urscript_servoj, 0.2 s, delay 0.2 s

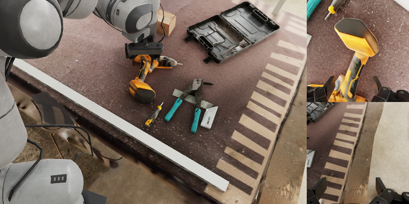R joints -14 -51 -23 -152 -4 129 -30, 345 -470 395, 49 -2 -87, -4 -100 1, 88. L joints 28 29 -37 -111 20 129 137, 594 179 113, -8 -1 -100, -38 92 2, 72. Camera -2 0 854, 50 9 -86, 30 -95 7
servoj([-0.2436, -0.8913, -0.3944, -2.6583, -0.0720, 2.2540, -0.5214]) # right
rq_move(0) # right
servoj([0.4893, 0.5000, -0.6421, -1.9412, 0.3505, 2.2478, 2.3905]) # left
rq_move(48) # left

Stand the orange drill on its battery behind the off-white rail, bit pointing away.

servoj([0.4838, 0.7057, -0.6567, -1.7829, 0.4708, 2.1679, 2.7409]) # left
rq_move(40) # left
